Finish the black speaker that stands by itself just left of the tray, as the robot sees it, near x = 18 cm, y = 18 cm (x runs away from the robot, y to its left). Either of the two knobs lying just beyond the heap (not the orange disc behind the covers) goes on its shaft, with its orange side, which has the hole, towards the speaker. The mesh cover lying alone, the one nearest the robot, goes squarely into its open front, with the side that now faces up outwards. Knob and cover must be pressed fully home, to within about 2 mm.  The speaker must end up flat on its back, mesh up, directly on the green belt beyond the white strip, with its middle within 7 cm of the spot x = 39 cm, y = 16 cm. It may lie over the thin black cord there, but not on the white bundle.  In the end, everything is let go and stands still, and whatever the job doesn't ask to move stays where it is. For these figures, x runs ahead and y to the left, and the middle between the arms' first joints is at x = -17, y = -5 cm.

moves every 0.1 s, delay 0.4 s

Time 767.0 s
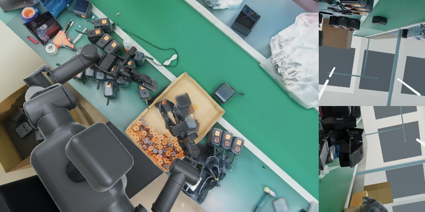C581 R500745293451490587585518550025e484742163 L493744307588494453503402518046e371731304

L499504504
L498504505
L497505505
L497505505
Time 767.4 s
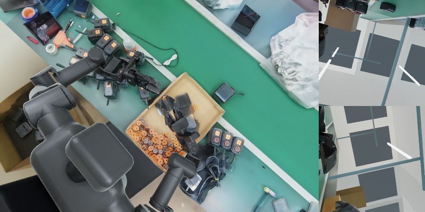C581 R500740297453476585583519552025e483743169 L496744305587486453501405530046e375733304

L497504505
L498504504
L499503502
hold
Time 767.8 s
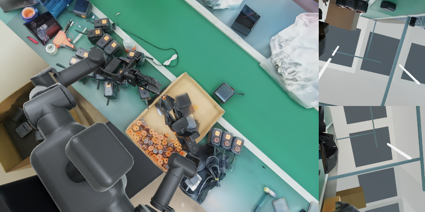C581 R500740297453476585583519552025e484743168 L496744305587486453501405530046e376733304

hold
hold
hold
L503499495
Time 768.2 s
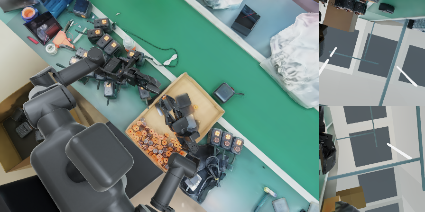C581 R500740297453476585583519552025e484743168 L496745306588487454502405531046e375732304

L506498490
L507495485
Re509497495 L507495484
Re511497494 L507495486
L508496487
L505497491
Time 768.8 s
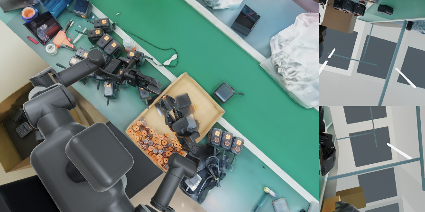C581 R500740297453476585583519552025e485743168 L497745304588488455503405530046e375733303

L503498494
L501499497500501500466
L501499497500501500466
L501498498500500499474
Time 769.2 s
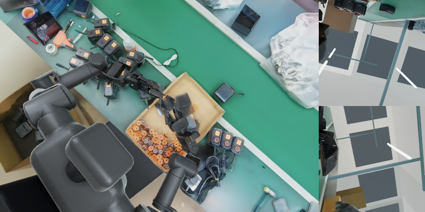C581 R500740297453476585583519552025e487742167 L500743299588488454503405531046e375734301

L501499499500500499488
L501499499500500500488
L500499499500500500488
R499500500500500500522
